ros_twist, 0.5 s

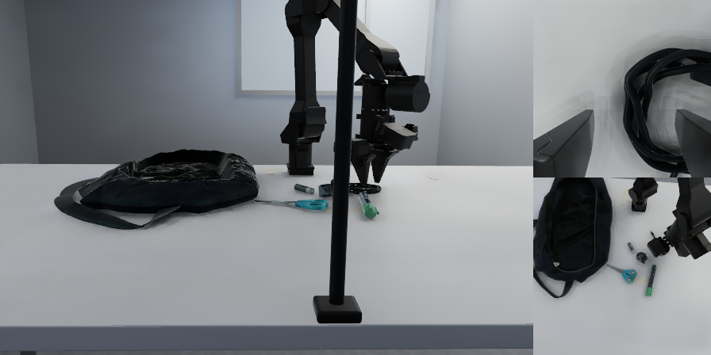R 171 132 22, -2 -1 -100, 64 -77 -1, 42. Camera 1078 -106 203, -98 2 -19, 2 100 1

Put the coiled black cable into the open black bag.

twist: {linear: {x: 0.000, y: 0.000, z: -0.012}, angular: {x: 0.00, y: 0.00, z: 0.01}}
gripper: {position: 0.000}
